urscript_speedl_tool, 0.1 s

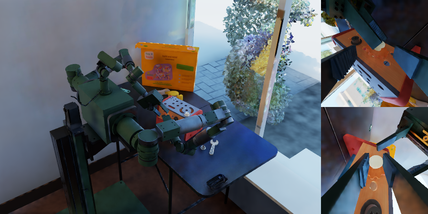R 24 1178 1601, -27 4 96, -23 -97 -3, 25. L 13 1147 1620, 67 74 -10, -64 63 45, 68. Camera 1287, 0 56 83, 100 0 0

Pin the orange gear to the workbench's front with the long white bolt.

speedl(in_tool([0.000, 0.000, 0.000, 0.00, 0.00, 0.00]), a=5) # right
rq_move(202) # right
speedl(in_tool([0.000, 0.000, 0.000, 0.00, 0.00, 0.00]), a=5) # left
rq_move(54) # left
